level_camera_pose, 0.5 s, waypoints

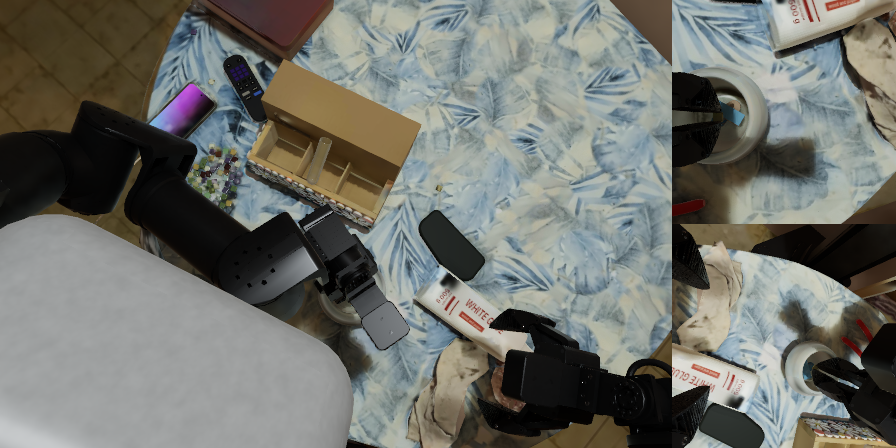R 201 734 -58, -41 91 9, 21 0 98, 92. L 26 848 46, 11 98 -17, -84 0 -55, 7. Camera 917, 0 98 18, 100 0 0
R550684235459591509521500598092 L506712261511598483416500445007

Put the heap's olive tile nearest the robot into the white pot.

L508715261512598483416501445000
